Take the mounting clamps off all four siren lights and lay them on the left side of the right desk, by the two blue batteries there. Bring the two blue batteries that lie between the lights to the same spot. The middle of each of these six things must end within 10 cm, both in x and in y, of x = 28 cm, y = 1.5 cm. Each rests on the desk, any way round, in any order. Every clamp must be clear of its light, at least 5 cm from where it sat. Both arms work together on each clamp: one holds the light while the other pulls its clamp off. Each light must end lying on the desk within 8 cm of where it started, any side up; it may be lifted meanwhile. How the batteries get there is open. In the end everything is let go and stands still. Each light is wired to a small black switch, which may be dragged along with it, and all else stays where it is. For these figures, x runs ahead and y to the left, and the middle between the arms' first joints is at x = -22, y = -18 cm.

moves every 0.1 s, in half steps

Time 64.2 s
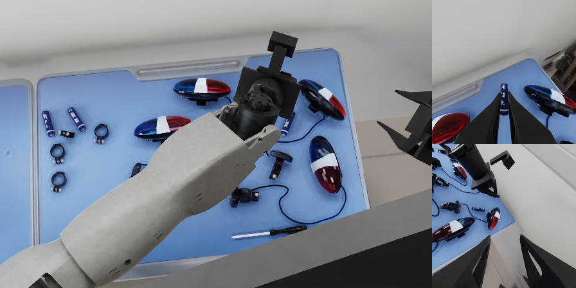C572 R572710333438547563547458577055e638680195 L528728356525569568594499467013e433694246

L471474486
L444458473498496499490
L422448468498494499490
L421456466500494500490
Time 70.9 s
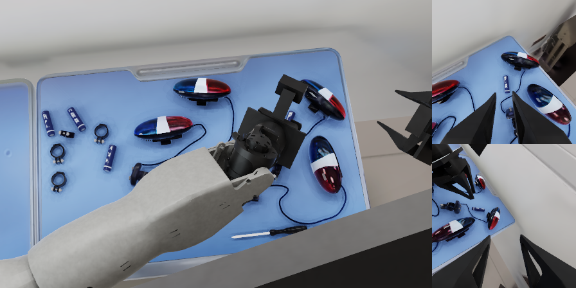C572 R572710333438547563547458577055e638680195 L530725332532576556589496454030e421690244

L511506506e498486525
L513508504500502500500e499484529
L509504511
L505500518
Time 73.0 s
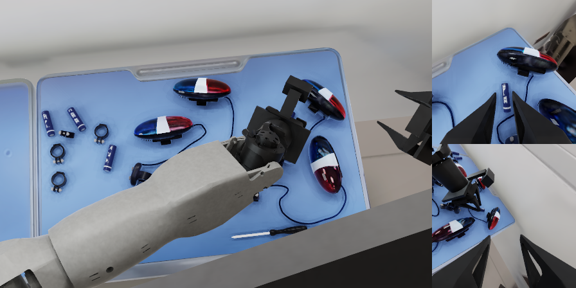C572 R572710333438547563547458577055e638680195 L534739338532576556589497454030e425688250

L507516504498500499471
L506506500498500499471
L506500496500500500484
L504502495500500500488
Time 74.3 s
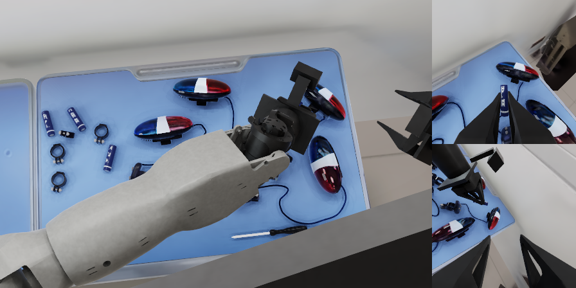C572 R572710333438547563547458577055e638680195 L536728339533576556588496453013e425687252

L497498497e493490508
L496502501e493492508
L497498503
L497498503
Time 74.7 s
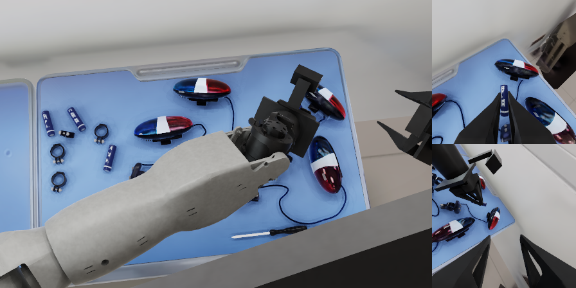C572 R572710333438547563547458577055e638680195 L536728337533577554588496452013e425686253

L497498503
L497500503
hold
hold
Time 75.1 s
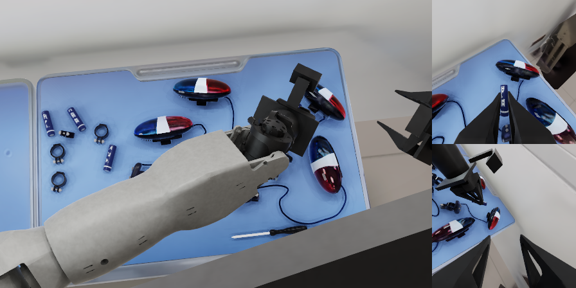C572 R572710333438547563547458577055e638680195 L536728338533577555588496452013e424686253

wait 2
L484496491502498501490
L468492481502496501490
L446490472502494501490
L433490467500492500490
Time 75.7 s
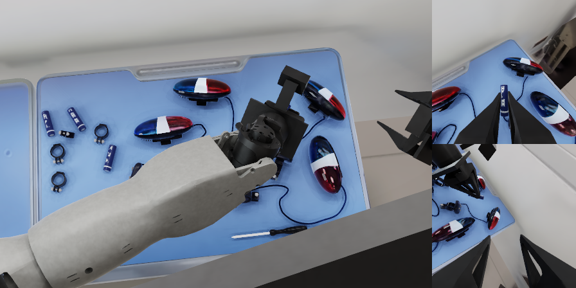C572 R572710333438547563547458577055e638680195 L529725336531576558589498455013e419685249

L439496467500494500490
L439498467500494500490
L435496466500494500490
L442494471501494498490
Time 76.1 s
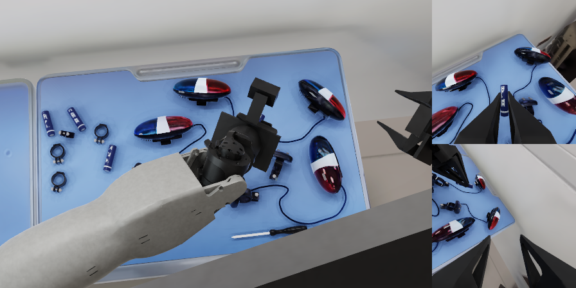C572 R572710333438547563547458577055e638680195 L518723330529575559591498458013e409683241

L435500473500492500490
L431502473500492500490
L439502474
L434504476502494501490
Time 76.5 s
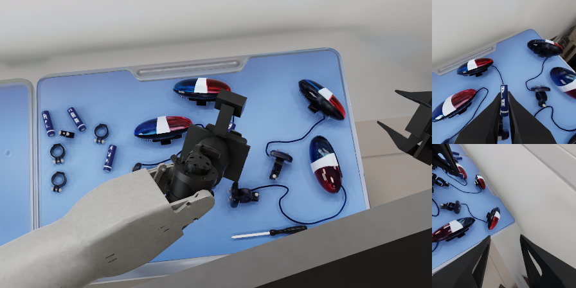C572 R572710333438547563547458577055e638680195 L505723326526575561593498463013e400679233

L430504477502494501490e461486439
L438504478500494500490e467490441
L435512474498494499490
L433516474500494500490
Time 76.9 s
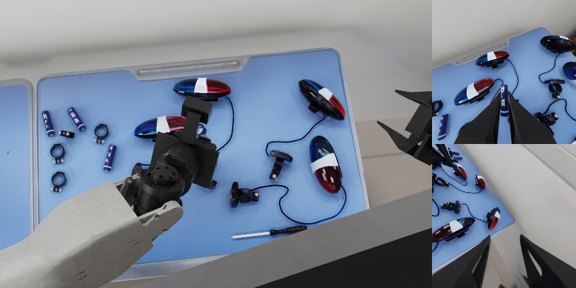C572 R572710333438547563547458577055e638680195 L492723323524573564594498467013e393676223

L439510480
L432514482500494500490
L431512486501492498490e474480445
L437510486500494500490e479484449
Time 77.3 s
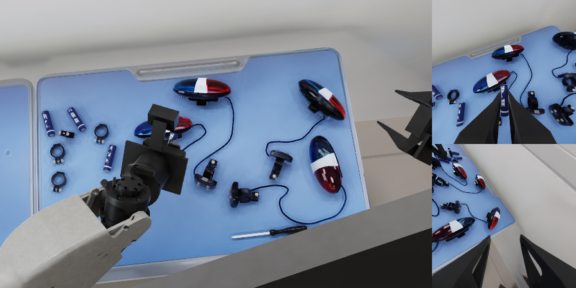C572 R572710333438547563547458577055e638680195 L479724322521572566596499471013e387671215

L435520481499494502490
L435524481498494499490
L437520488500494500490
L433520493500494500490
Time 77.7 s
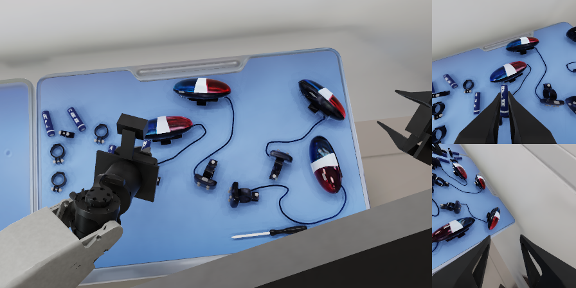C572 R572710333438547563547458577055e638680195 L468727319519572567597498474013e383666207

L427522497500492500490
L434522495500494500490
L432524495499494502490
L432526497500494500490e492488466
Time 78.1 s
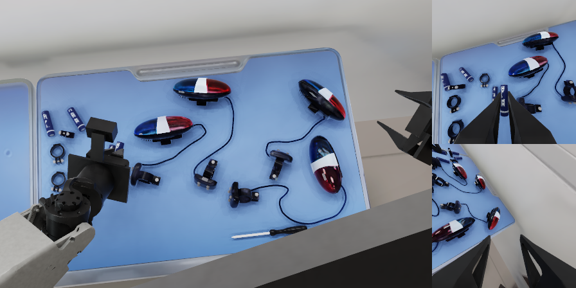C572 R572710333438547563547458577055e638680195 L456730320517571568597498478013e379661202

L437524498502494501490e494492468
L441538493500492500490
L451550490498494499490
L468546494
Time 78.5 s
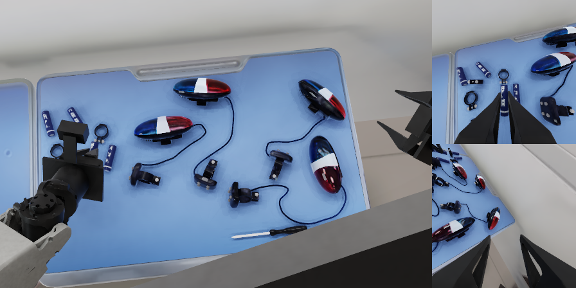C572 R572710333438547563547458577055e638680195 L444735321513570570598499483013e378660198

L489538494
L504522495499498497514
L508510494499500497512
L508504496499500497511
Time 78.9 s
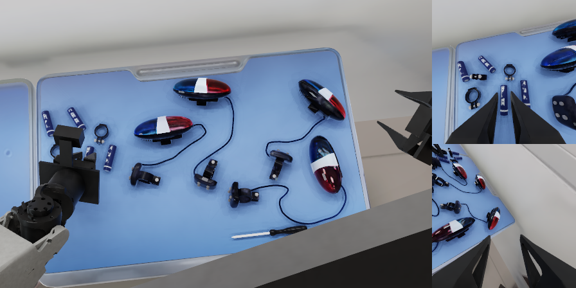C572 R572710333438547563547458577055e638680195 L442739320512570570599499484023e379661198

L505504497
L506504496
L506504496
L504494493
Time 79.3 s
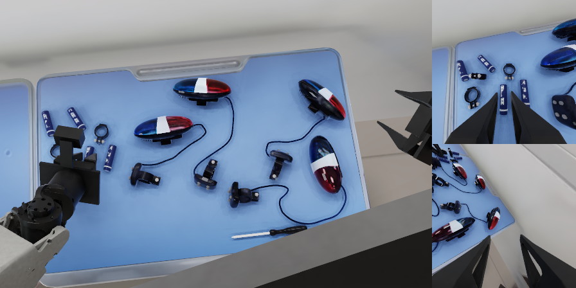C572 R572710333438547563547458577055e638680195 L442739320512570570599499484024e379660198

L503482490
L495460482
L483444474
L465430465501500504526
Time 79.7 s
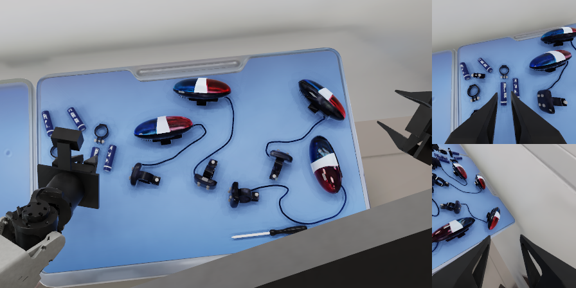C572 R572710333438547563547458577055e638680195 L443731316514570570598497483029e376656195

L461426460501500504526
L465440465499500504515
L471456474
L483478486e494482479
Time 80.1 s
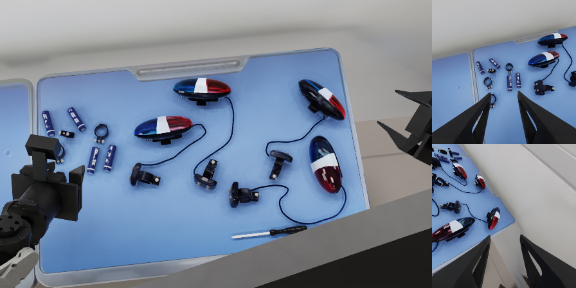C572 R572710333438547563547458577055e638680195 L437721310513570570599499483049e372646188

L493492496e501498490
hold
L508510490
L503502497
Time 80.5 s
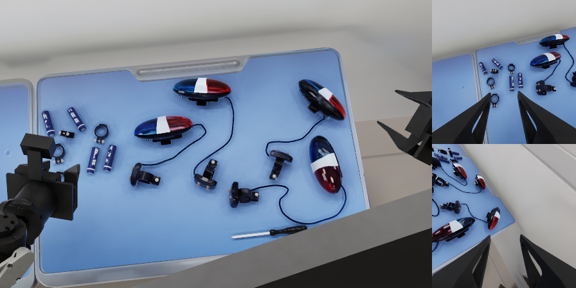C572 R572710333438547563547458577055e638680195 L436720310512570570599499483049e372645187

hold
hold
hold
hold
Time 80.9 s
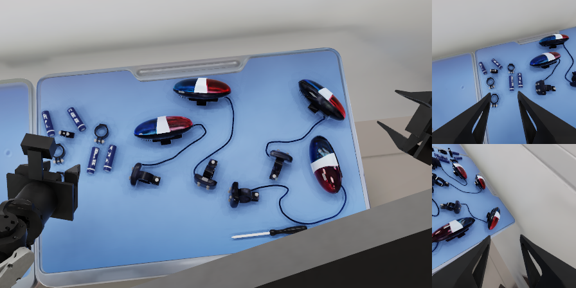C572 R572710333438547563547458577055e638680195 L437720310512570570599499483049e372645187

hold
hold
hold
hold
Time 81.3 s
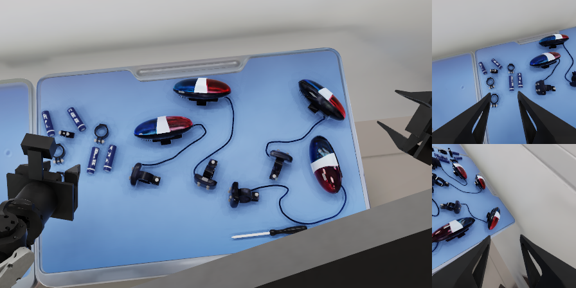C572 R572710333438547563547458577055e638680195 L437720310512570570599499483049e372645187

hold
hold
hold
hold
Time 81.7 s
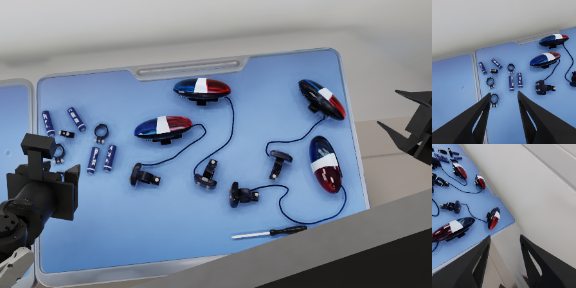C572 R572710333438547563547458577055e638680195 L437720310512570570599499483049e372645187

done
